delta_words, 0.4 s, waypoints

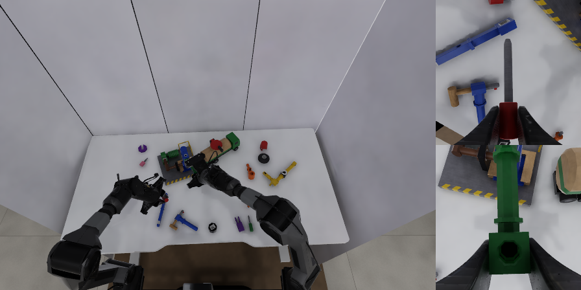R -80 931 470, -30 85 43, 82 0 57, 28. L -219 925 371, 32 93 20, 47 -34 81, 15. Camera 1071, 0 83 56, 100 1 0

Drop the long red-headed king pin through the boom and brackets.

R right 0 close 28 L right 18 up 56 away 48 tipnear 7 ccw 18 tipright 21 close 15
